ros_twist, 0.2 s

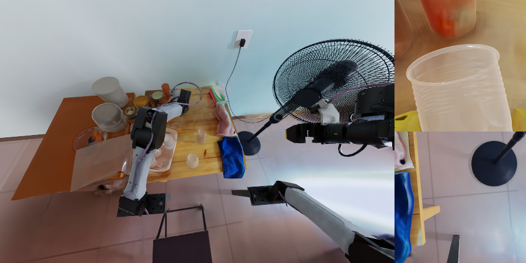R 209 -344 276, 45 0 -89, 0 -100 1, 94. L 600 171 25, 74 35 -57, 42 -91 -2, 62. Camera 46 73 638, 46 -6 -89, -6 -100 3

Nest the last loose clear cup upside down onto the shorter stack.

right_twist: {linear: {x: 0.000, y: 0.000, z: 0.000}, angular: {x: 0.00, y: 0.00, z: 0.00}}
right_gripper: {position: 0.094}
left_twist: {linear: {x: 0.000, y: 0.000, z: 0.000}, angular: {x: 0.03, y: 0.01, z: 0.00}}
left_gripper: {position: 0.052}
